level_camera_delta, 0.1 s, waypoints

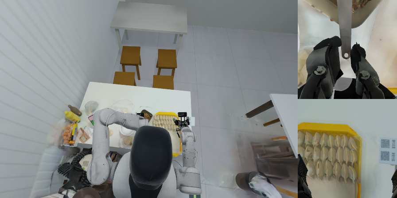R 301 1146 402, -1 58 81, 100 -3 3, 120. L -38 1250 341, 0 99 16, 100 0 5, 11. Camera 1364, 2 89 46, 100 -2 0

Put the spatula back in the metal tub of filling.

L500520507486498499489
